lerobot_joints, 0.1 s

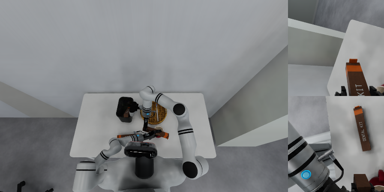R joints 101 88 21 45 131 -92 146, 279 -35 261, -34 6 -94, 92 -16 -35, 24. L joints -4 -118 130 113 134 47 -66, 244 -119 223, 31 -84 -45, -27 37 -89, 50. Camera -28 -29 1269, 49 0 -87, -5 -100 -2
{"right_j1.pos": 100.6, "right_j2.pos": 87.6, "right_j3.pos": 21.4, "right_j4.pos": 45.0, "right_j5.pos": 130.9, "right_j6.pos": -92.1, "right_j7.pos": 146.3, "right_grip.pos": 38, "left_j1.pos": -4.3, "left_j2.pos": -118.1, "left_j3.pos": 130.3, "left_j4.pos": 112.9, "left_j5.pos": 134.4, "left_j6.pos": 46.6, "left_j7.pos": -66.1, "left_grip.pos": 81}

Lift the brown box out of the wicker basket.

{"right_j1.pos": 100.6, "right_j2.pos": 87.6, "right_j3.pos": 21.4, "right_j4.pos": 45.0, "right_j5.pos": 130.9, "right_j6.pos": -92.1, "right_j7.pos": 146.3, "right_grip.pos": 20, "left_j1.pos": -4.4, "left_j2.pos": -118.1, "left_j3.pos": 130.3, "left_j4.pos": 112.8, "left_j5.pos": 134.4, "left_j6.pos": 46.5, "left_j7.pos": -66.0, "left_grip.pos": 54}
